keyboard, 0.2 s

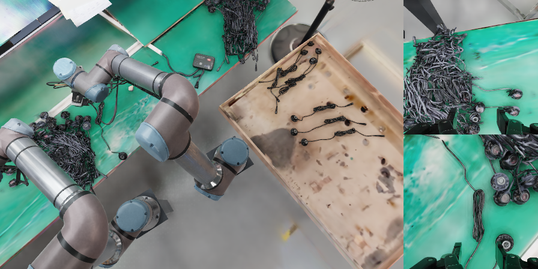R -483 1254 458, 0 100 0, -99 0 14, 48. L -721 1112 145, 0 100 -1, -85 0 -53, 56. Camera 1508, 0 97 23, 100 0 0

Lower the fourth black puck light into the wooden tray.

R> a2 f8 s6 x1 L> x1
